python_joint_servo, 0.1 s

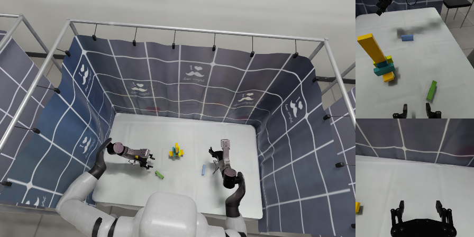R joints -8 19 0 -124 26 61 -8, 463 -231 142, 79 11 -60, 14 -99 0, 71. L joints -24 56 38 -96 -15 10 -70, 357 157 85, -3 -69 -72, -100 8 -4, 42. Camera 40 -15 1272, 47 3 -88, 10 -99 2
right.servo_j([-0.137, 0.331, 0.003, -2.167, 0.448, 1.058, -0.134])
right.gripper.move(0.071)
left.servo_j([-0.414, 0.979, 0.656, -1.681, -0.255, 0.169, -1.220])
left.gripper.move(0.042)

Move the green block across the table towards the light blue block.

left.servo_j([-0.512, 0.959, 0.763, -1.626, -0.228, 0.091, -1.290])
